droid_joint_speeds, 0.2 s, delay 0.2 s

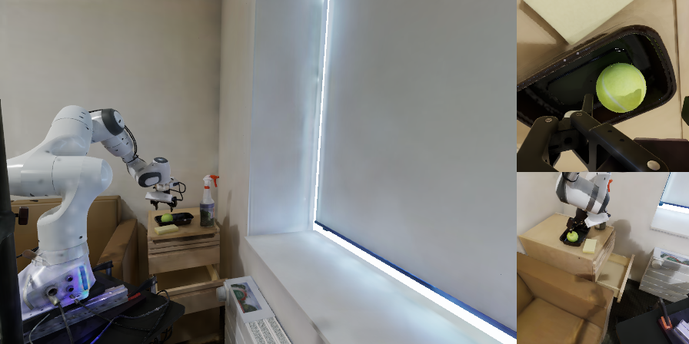R joints 50 51 -26 -93 63 155 -47, 683 350 100, 32 29 -90, -48 87 11, 84. Camera -369 -813 534, 88 46 -13, 46 -88 3

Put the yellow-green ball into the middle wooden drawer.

[-0.04, 0.09, 0.03, 0.10, 0.01, 0.02, -0.02, 0.05]
